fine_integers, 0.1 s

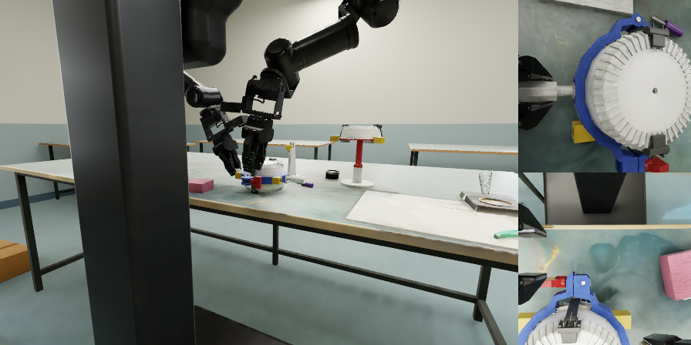R 147 -96 99, 1 19 -98, 100 -3 0, 39. L 294 63 50, -1 -43 -90, -100 3 0, 21. Camera -479 -451 212, 87 47 -18, 47 -88 0
14660,-9550,9853,-21571,-20934,-2037,3945,29438,6317,4957,19451,-19985,4447,2094

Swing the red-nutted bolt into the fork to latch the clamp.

14973,-9853,10047,-21501,-20882,-2066,4034,29438,6317,4957,19461,-19986,4453,0
